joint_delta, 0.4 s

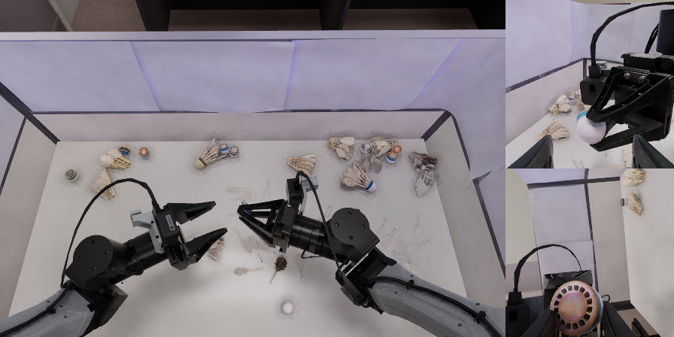R joints 39 102 46 51 -30 92, 320 -3 192, 35 93 -7, -10 -4 -99, 28. L joints -35 94 33 65 30 -4, 305 55 212, 42 -91 6, -91 -42 4, 51. Camera 142 -10 763, 43 -1 -90, -1 -100 0

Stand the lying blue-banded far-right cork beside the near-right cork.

R506481500523516502494 L500494500500498501500
